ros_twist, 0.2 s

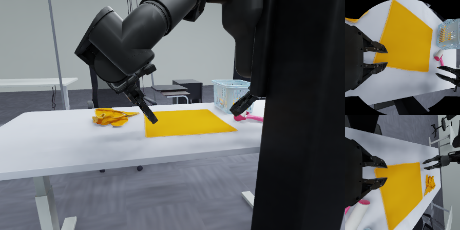R 200 -33 82, 18 68 -71, 97 -25 1, 37. L 222 317 65, 12 -54 -83, -98 -17 -3, 37. Camera -629 433 324, 94 -22 -27, -23 -97 0

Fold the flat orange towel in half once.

right_twist: {linear: {x: -0.015, y: 0.051, z: -0.015}, angular: {x: 0.01, y: 0.00, z: 0.09}}
right_gripper: {position: 0.036}
left_twist: {linear: {x: -0.019, y: -0.016, z: -0.009}, angular: {x: 0.01, y: 0.02, z: -0.14}}
left_gripper: {position: 0.036}
